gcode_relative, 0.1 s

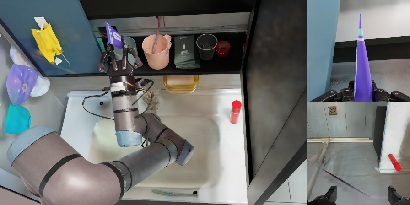R 371 -367 427, 50 0 -87, 2 100 1, 88. L 595 242 482, 89 14 44, 16 -99 -2, 30. Camera -1 -8 1181, 47 15 -87, 7 -99 -13

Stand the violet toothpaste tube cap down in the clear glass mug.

T2 G91 G1 X0.7 Y0.1 Z-2.1 A-0.1 B0.3 C0.2 S0.3
